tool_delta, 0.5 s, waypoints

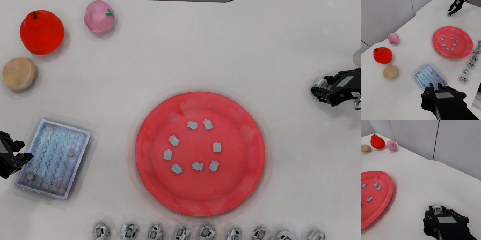R 281 757 367, -39 82 42, 75 2 66, 32. L -256 660 203, 29 93 23, 62 0 -78, 19. Camera 780, 0 93 36, 100 0 0

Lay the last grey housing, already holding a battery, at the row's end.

R500499500500500500486 L500500500500500500501
